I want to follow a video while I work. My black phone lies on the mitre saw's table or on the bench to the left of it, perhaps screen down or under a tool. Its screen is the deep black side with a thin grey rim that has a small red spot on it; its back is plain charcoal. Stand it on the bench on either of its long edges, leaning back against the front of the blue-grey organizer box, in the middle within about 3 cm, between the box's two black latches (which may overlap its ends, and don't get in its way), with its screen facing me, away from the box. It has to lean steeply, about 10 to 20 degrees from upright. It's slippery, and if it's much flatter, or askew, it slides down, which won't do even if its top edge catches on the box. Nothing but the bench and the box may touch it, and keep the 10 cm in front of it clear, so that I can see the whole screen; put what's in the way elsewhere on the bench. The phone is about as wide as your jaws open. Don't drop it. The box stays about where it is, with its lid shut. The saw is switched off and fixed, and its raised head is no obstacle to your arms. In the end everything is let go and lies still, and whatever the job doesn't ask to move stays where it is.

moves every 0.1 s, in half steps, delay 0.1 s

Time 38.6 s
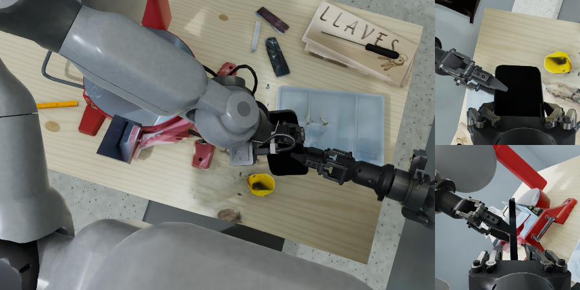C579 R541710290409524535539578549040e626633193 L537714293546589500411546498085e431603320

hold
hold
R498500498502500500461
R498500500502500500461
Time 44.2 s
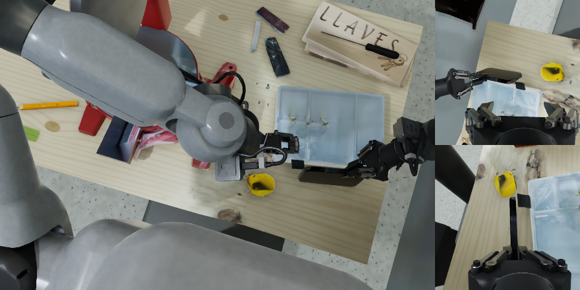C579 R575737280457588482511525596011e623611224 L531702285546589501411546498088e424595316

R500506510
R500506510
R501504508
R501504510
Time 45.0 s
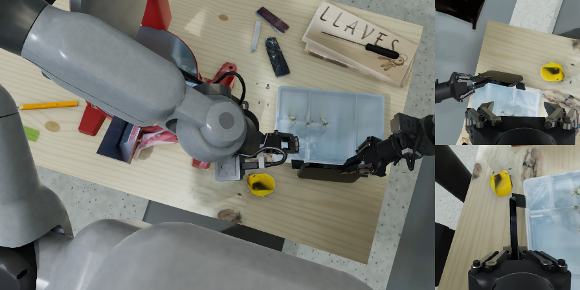C579 R575739283457588482511525596011e622612227 L531702285546589501411546498088e424595316

R501506510
R500506510
R500506510
R500506510
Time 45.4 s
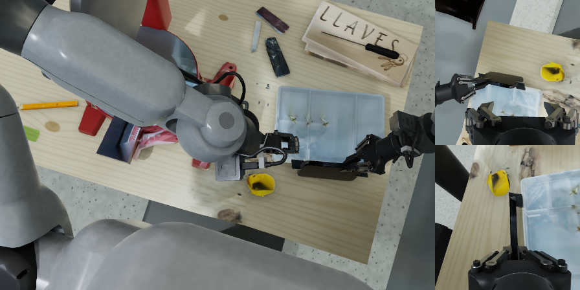C579 R575740284457588482511525596011e622612229 L531702285546589501411546498088e424595316

R501506510
R501506510
R501506510
R499504508
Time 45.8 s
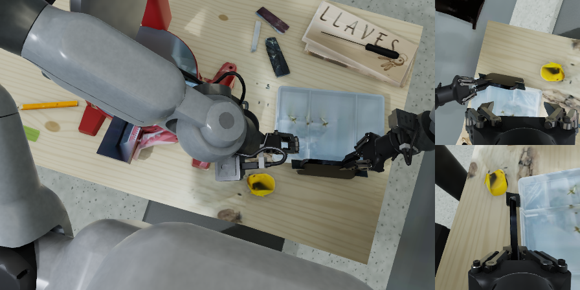C579 R575741285457588482511525596011e621613231 L531702285546589501411546498088e424595316

R499504508
R501506508
R501506506
R501506504
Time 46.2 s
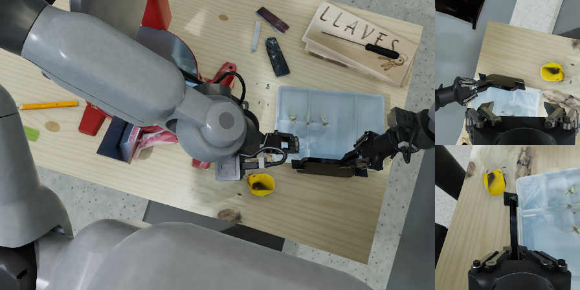C579 R575742286457588482511525596011e621613232 L531702285546589501411546498088e424595316

R501506504
R501508504
R501508504
R500506502
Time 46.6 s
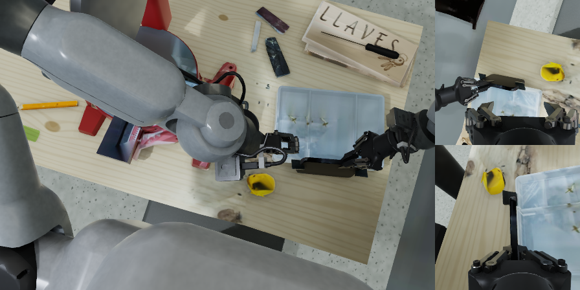C579 R575744286457588482511525596011e621613233 L531702285546589501411546498088e424595316

R500506502
R500500500
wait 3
R500500500500500500520
R500500500500500500520
R500500500500500500517
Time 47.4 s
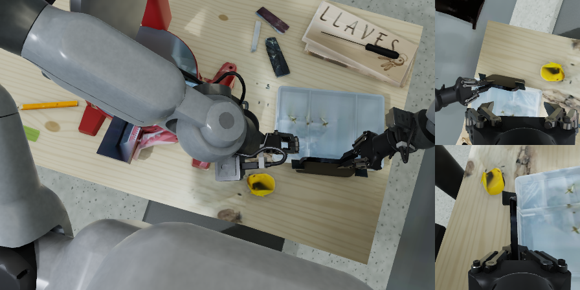C579 R575744287457588482511525596019e621614233 L531702285546589501411546498088e424595316

R500502500500500500505
hold
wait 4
R507490503
R511478504
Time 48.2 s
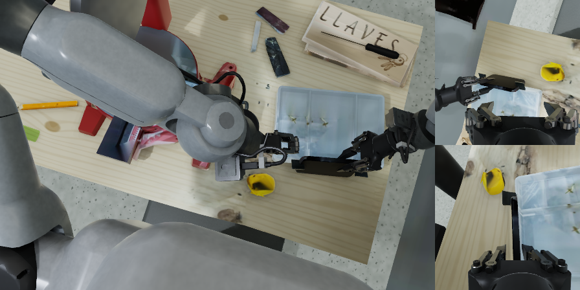C579 R575744287456588482510525596030e621613233 L531702285546589501411546498088e424595316

R522458511
R531442516
R539430520
R542424522
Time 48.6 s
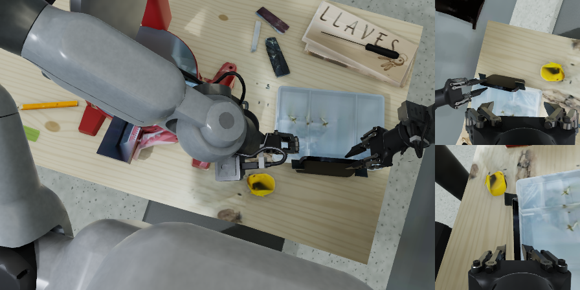C579 R579735288457588481510526596030e621611230 L531702285546589501411546498088e424595316

R527452516
R512482510
hold
hold
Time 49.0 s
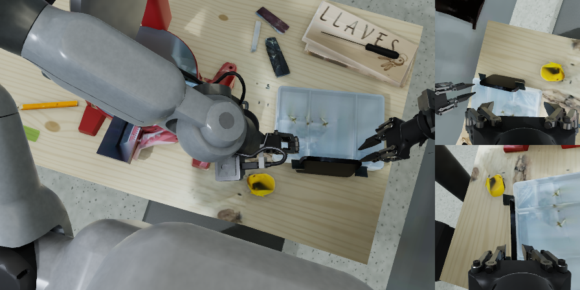C579 R583727290457588482510524596030e621608227 L531702285546589501411546498088e424595316

hold
hold
hold
hold
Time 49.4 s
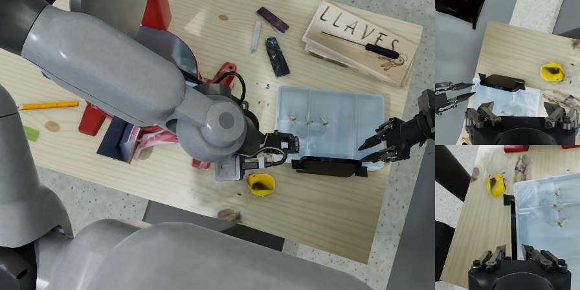C579 R583727290457588482510525596030e621608227 L531702285546589501411546498088e424595316

hold
hold
hold
hold
